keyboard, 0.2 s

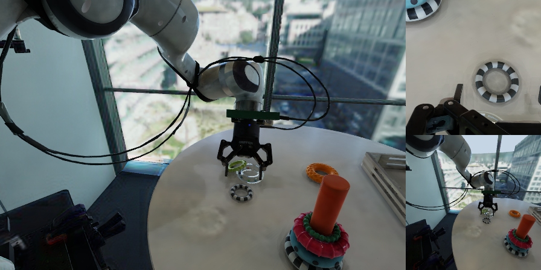R 107 401 491, -13 74 -66, -98 0 18, 88. Camera 436, -1 47 88, 100 1 0

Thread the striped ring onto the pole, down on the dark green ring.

> a2 f7 s7 x1
